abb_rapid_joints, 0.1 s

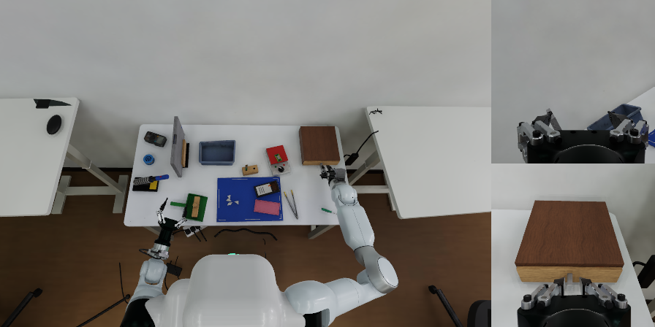R joints -38 32 -7 71 65 -23 3, 628 -501 72, 74 -1 -67, -1 -100 1, 25. L joints 101 -71 -35 -113 10 -24 1, 410 231 212, 96 -26 5, -22 -87 -45, 83. Camera 77 -47 1375, 40 -2 -91, -3 -100 2
T_ROB_R: MoveAbsJ [-38.1,32.0,-6.8,71.4,65.2,-23.0,2.6], vmax, fine, tool0;
T_ROB_R: g_MoveTo 25.1;
T_ROB_L: MoveAbsJ [101.3,-71.2,-35.1,-113.2,9.8,-23.6,1.2], vmax, fine, tool0;
T_ROB_L: g_MoveTo 83.4;

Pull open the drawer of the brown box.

T_ROB_R: MoveAbsJ [-37.6,33.0,-7.1,70.3,64.9,-22.8,2.5], vmax, fine, tool0;
T_ROB_R: g_MoveTo 26.3;
